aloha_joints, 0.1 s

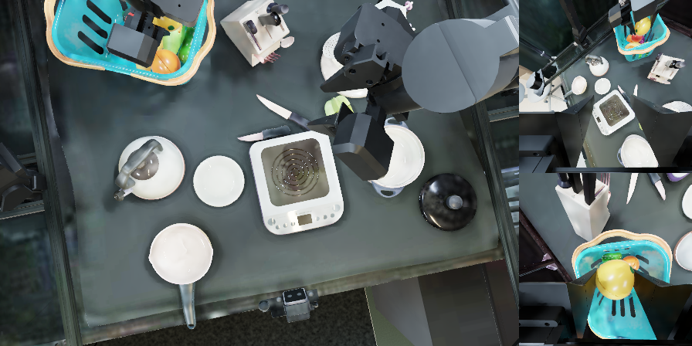R joints 36 110 109 -77 -1 62, -182 -99 172, -10 17 -98, 81 -57 -18, 43. L joints 3 88 98 -61 14 46, 37 71 288, -12 -65 -75, -79 52 -33, 54. Camera 125 -28 702, -7 2 -100, 22 97 0
[0.048, 1.531, 1.702, -1.063, 0.244, 0.807, 0.63, 0.622, 1.922, 1.897, -1.351, -0.011, 1.082, 0.50]

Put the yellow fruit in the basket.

[0.048, 1.531, 1.702, -1.063, 0.244, 0.807, 0.63, 0.748, 1.961, 1.891, -1.426, 0.002, 1.068, 0.00]
